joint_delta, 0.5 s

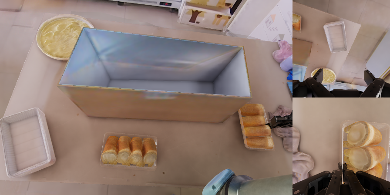R joints 21 -80 123 -122 -82 -53, 309 -618 55, 7 24 -97, 26 93 25, 3. L joints 72 -126 113 -104 -82 -15, 379 364 422, 47 1 -88, -1 100 0, 88. Camera 255 38 745, 37 -21 -90, -24 -96 13

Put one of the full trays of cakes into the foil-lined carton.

R500460472566501499497
